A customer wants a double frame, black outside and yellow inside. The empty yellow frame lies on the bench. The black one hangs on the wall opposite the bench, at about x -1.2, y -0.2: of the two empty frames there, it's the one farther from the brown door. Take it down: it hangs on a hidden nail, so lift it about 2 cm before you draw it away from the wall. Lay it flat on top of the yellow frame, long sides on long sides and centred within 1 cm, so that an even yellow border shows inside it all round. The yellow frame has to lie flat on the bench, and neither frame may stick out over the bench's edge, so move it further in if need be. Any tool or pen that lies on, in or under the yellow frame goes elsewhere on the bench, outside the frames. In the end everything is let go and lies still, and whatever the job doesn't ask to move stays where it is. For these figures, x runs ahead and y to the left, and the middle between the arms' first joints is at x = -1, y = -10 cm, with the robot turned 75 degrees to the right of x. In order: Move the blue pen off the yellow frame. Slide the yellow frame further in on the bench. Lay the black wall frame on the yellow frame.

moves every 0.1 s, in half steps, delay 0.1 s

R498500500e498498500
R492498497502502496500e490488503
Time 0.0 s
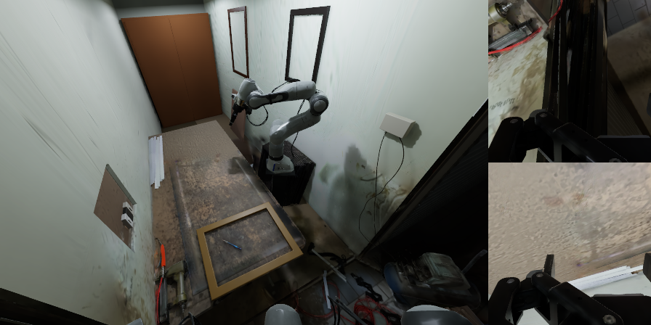C539 R468660561454589505488500401087e613612526 L427659250455589503487497401087e577613245

R484496493506504494500e476476506
R473496488507506489500e463462510
R465496480509506487500e451454513
R456496473511506485500e439446514
R445496460513508485500e425442515
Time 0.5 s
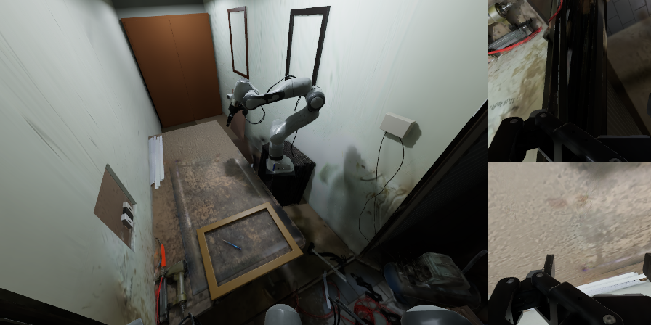C539 R463659559460591511485505401087e607606528 L427659250455589503487497401087e577613245

R436500448515508485500e413442514
R427504431517506485500e400444511
R420512411519504487500e388446507
R417520391517502489500e380454502
R417530369518502493500e373464496
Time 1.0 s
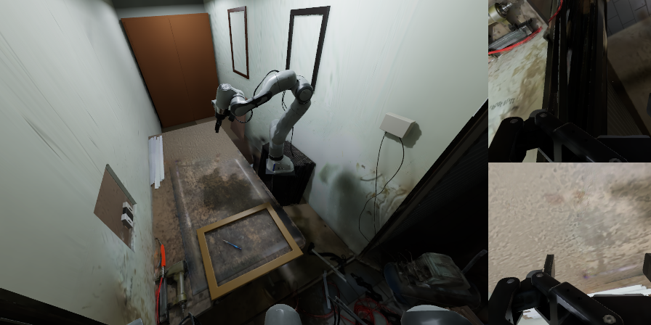C539 R444661539473592527482523404087e581591530 L427659250455589503487497401087e577613245

R422540351516500495500e367474489
R430554326512498497500e360486481
R445564309508498499500e360500475
R462570296504496502500e362514467
R484576283498496502500e367526461
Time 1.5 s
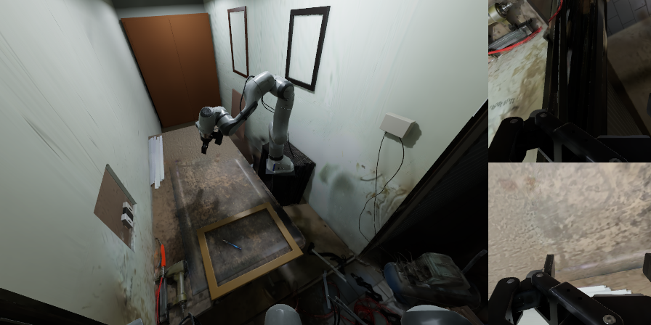C539 R427675494474590535486532406087e546587526 L427659250455589503487497401087e577613245

R506580281494498502500e373540452
R524580282490500501500e378552448
R542580287486504499500e386562445
R559576296482506497500e400572440
R572568309480510495500e412578442
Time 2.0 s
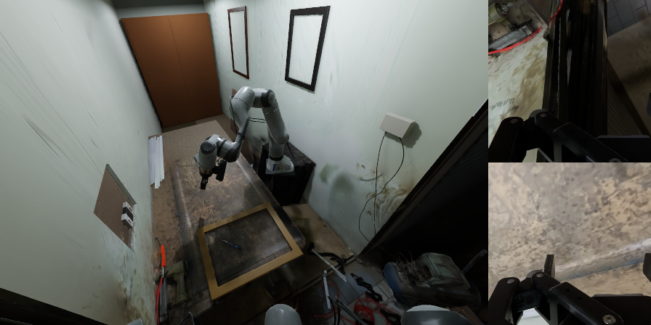C539 R434697435474593525486522403087e516599513 L427659250455589503487497401087e577613245

R577558327480514493500e426580443
R580554344479516489500e436584442
R579550362481518487500e448586445
R572544383483520487500e459582451
R564540402485522487500e469578454
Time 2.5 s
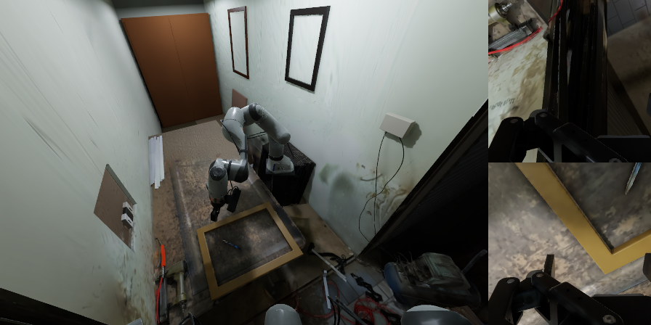C539 R454712395484598510476506403087e499618499 L427659250455589503487497401087e577613245

R559536416487522487500e477572459
R550532435491520489500e484564465
R539526449493518488500e490556471
R529522460495516490500e494544476
R518516473498512494500e497532484
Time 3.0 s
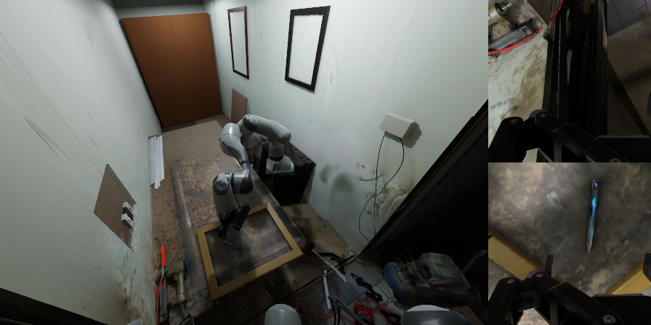C539 R470722374498600501456500410087e494636489 L427659250455589503487497401087e577613245

R511508485500506496500e497520490
R506502496e498508498
hold
hold
hold
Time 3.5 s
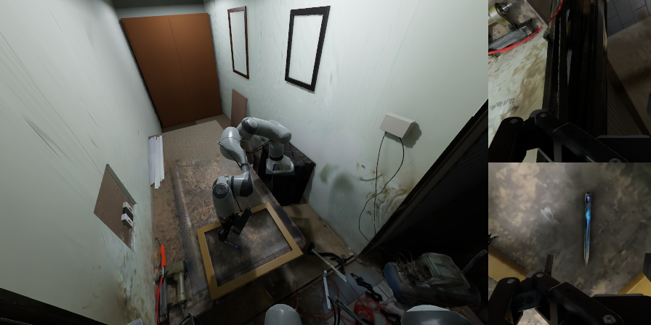C539 R472723371500600500453500412087e494640487 L427659250455589503487497401087e577613245

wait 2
R496520500500500500481
R494538500500498500481
R492570499498498500466
R492584499498498502475
R496588498498498502484
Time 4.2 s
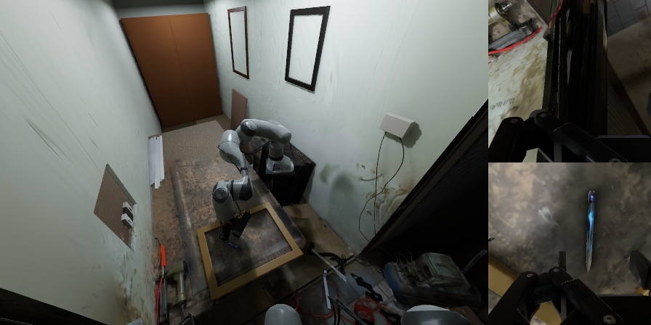C539 R471733372500600500454500411061e492644487 L427659250455589503487497401087e577613245

R498580496500500500493
R500556496
R498538496
R498524496
R496526498
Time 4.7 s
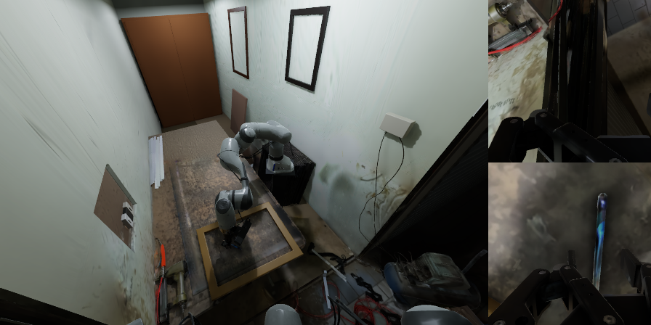C539 R471749372501600500454501411049e491652485 L427659250455589503487497401087e577613245

R498520496498500502460
R498510496498500502460
R500500498500500502460
R498498500500500500463
R498498500500500500472
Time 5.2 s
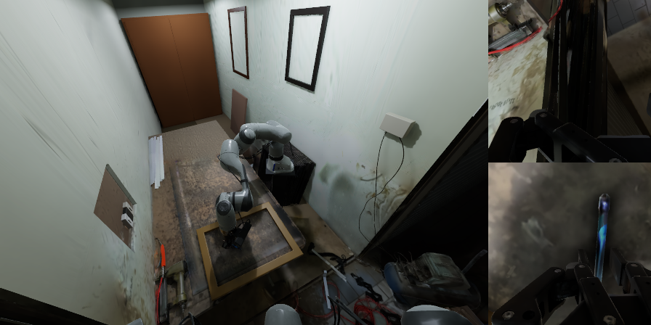C539 R471753371500600500454500411027e491654485 L427659250455589503487497401087e577613245

R498498500500500500481
R500500500500500500490
R500500500500500500492
R500500500500500500492
R500478500500500500492
R500458500
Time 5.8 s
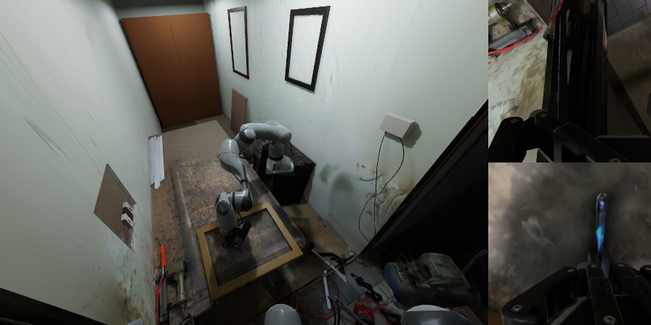C539 R470753371500600500454500411008e491654485 L427659250455589503487497401087e577613245

R500424506
R499408512
R491418539502490500492
R486438563502484500492
R476474596500478498492
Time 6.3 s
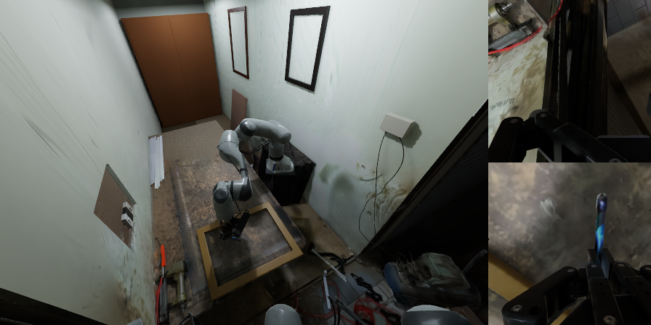C539 R469734374499600500457500410008e491643489 L427659250455589503487497401087e577613245

R470490616498472498492
R468500628498470498492
R470500626498468500492
R472496622498468500492
R470496620498468500492
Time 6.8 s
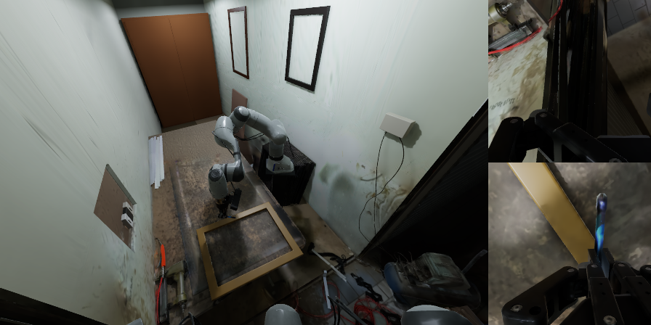C539 R461731403501600501482501402008e483632515 L427659250455589503487497401087e577613245

R468498622498468500492
R468498622498470502492
R470496622498470502492
R470494622498468500492
R468496620498468500492
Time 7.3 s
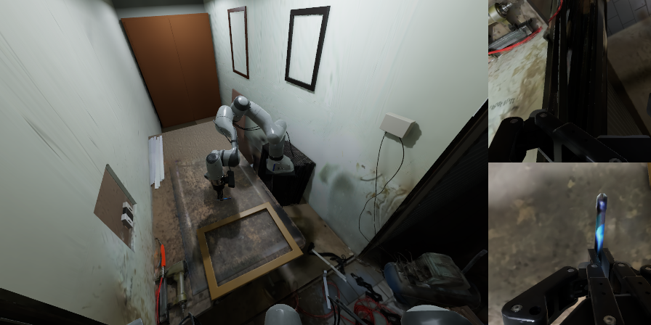C539 R451731439500600501514501401008e485625546 L427659250455589503487497401087e577613245

R468498618498470500492
R475512602498474500492
R476526588498476500492
R485554545496484502492
R493574516498494502492
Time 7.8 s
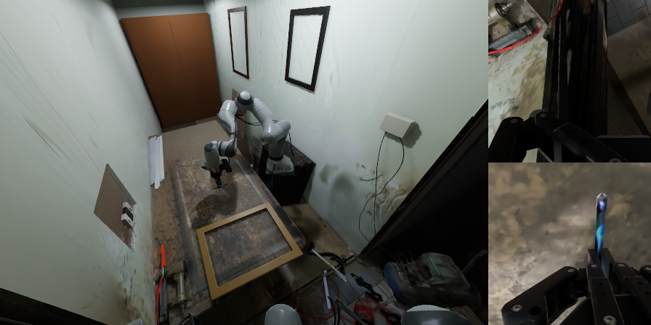C539 R444735467501600501538500407008e491625566 L427659250455589503487497401087e577613245

R500572496
R495558492
R492536495
R496528496
R496510494
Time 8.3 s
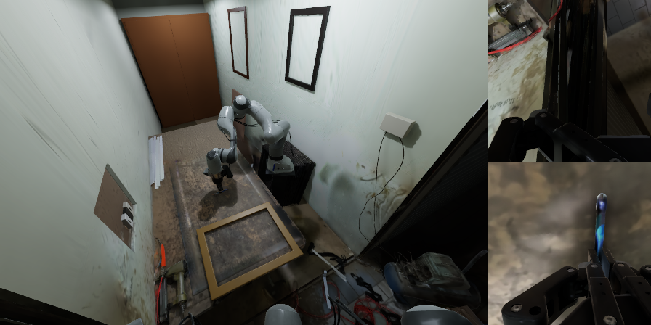C539 R444750469501600501539500408008e487632566 L427659250455589503487497401087e577613245

R496500494
R496500496498500500524
R498502498498500500524
R498502496498500500523
R498500496498500502514
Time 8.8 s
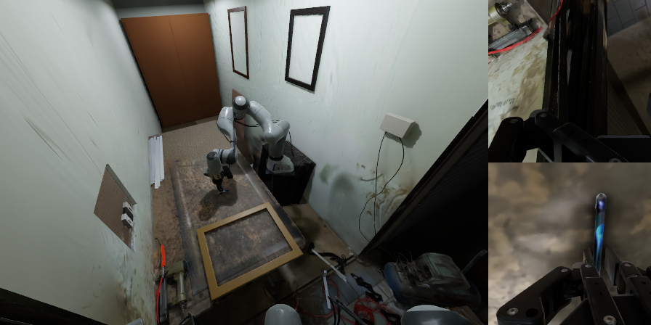C539 R444752468501600500539500408022e486633566 L427659250455589503487497401087e577613245

R496498496498500502505
hold
hold
hold
hold
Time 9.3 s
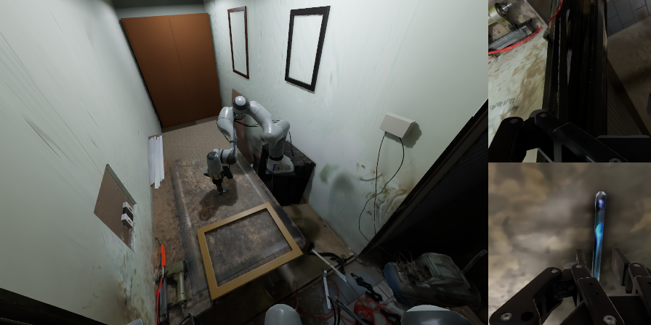C539 R444752468500600500539500408032e487633566 L427659250455589503487497401087e577613245

hold
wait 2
R500480500
R500460500
R504422502
R506398504
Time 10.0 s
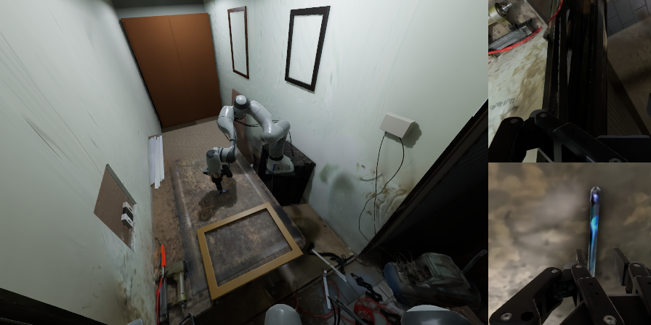C539 R443746467500600499539499408032e488631567 L427659250455589503487497401087e577613245

R517400483
R528418464
R547456425502500498512
R556476404504500498512
R563492388504500500517
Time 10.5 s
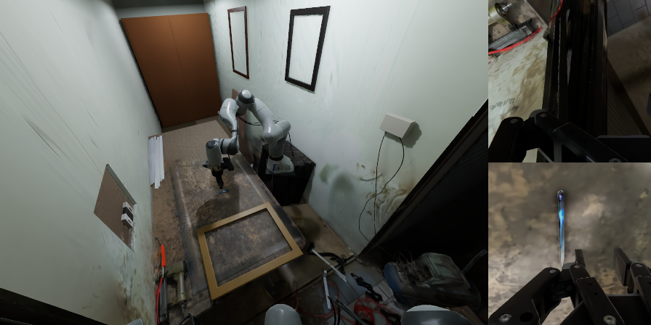C539 R450726457500600499539499408039e492623563 L427659250455589503487497401087e577613245

R559494390502500500508
R559494394500500500516
R559496394500502500508
R557494396502502500514
R552496402502500498507
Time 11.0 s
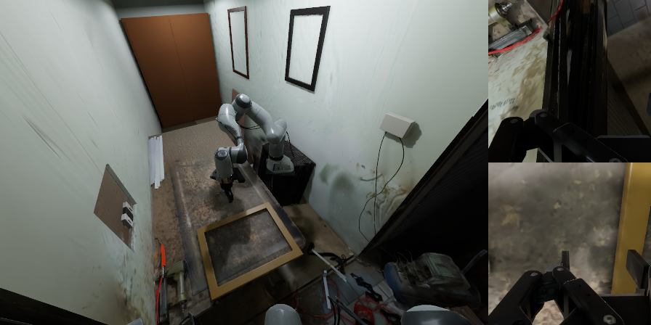C539 R467724427500600499539499408061e486623542 L427659250455589503487497401087e577613245

R535496430502500498508
R525500450
R511500479
R504500494
hold
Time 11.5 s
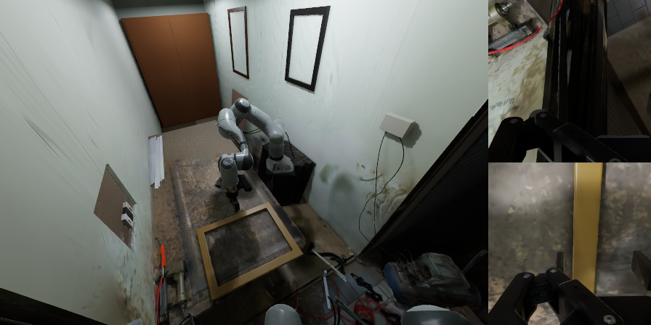C539 R474723413500600500539500408069e485625528 L427659250455589503487497401087e577613245

hold
hold
hold
hold
hold
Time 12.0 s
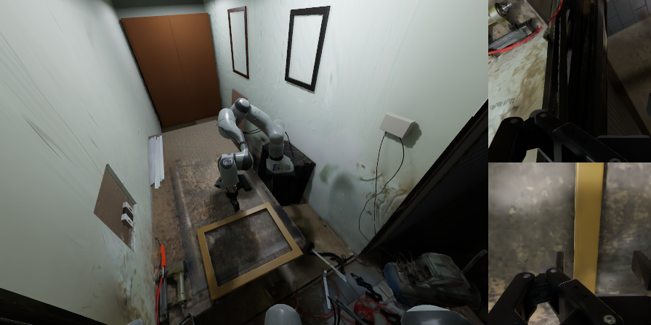C539 R474723414501600500539500408069e484625528 L427659250455589503487497401087e577613245

hold
R500520500
R500542500
R500572500
R502588498
R500586498
R500576496
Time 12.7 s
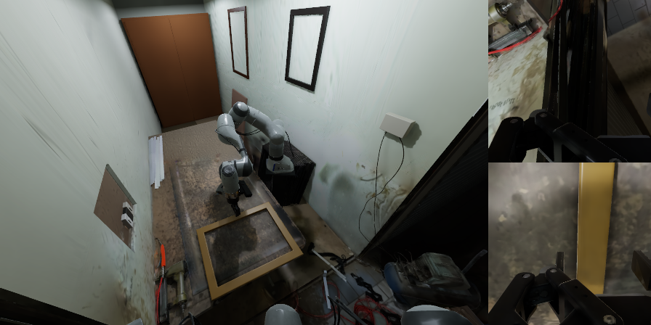C539 R475738414501600500539500408069e482630526 L427659250455589503487497401087e577613245

R498548498
R500534498
R498526498
R500528496
R500520496
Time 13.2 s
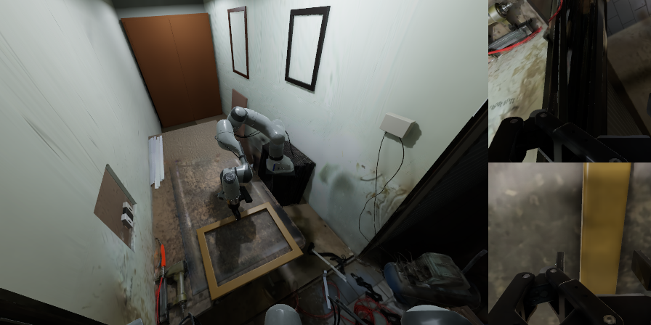C539 R475749414501600500539500408069e480635523 L427659250455589503487497401087e577613245

R500506498
R498500498500500502460
R500502500500500500460
R502502500500500500460
R500502500500500500460
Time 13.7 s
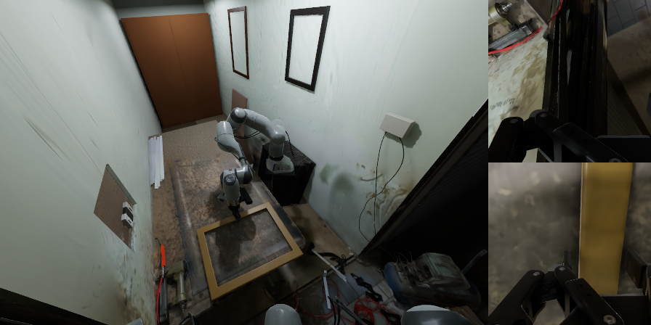C539 R474751414500600500539500408052e479637522 L427659250455589503487497401087e577613245

R502502500500500500460
R500502502500500500460
R500502502500500500460
R497500510500500500460
R491498521
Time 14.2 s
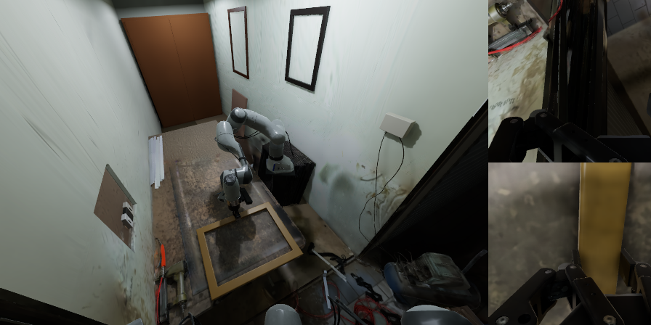C539 R475751414500600500539500408041e479637523 L427659250455589503487497401087e577613245

R481498539
R473498552
R472498554
R473498552
R473498550
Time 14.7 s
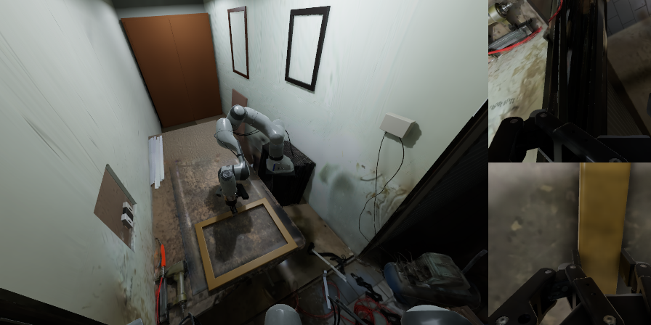C539 R469751424501600500539500408041e479635531 L427659250455589503487497401087e577613245

R473498550
R473498552
R473498550
R475498546
R477498544
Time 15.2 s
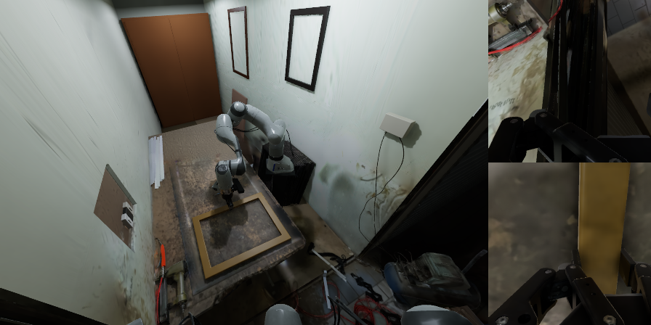C539 R462751436501600500539500408041e480633540 L427659250455589503487497401087e577613245

R490498525
R497498508
hold
R502498496
hold
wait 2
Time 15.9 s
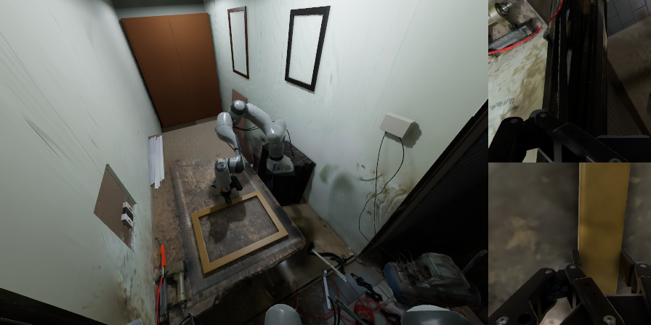C539 R460751440501600500539500408041e481632544 L427659250455589503487497401087e577613245

hold
hold
hold
R498496500500500502527
R498494500500500502527
R500496500500500500527
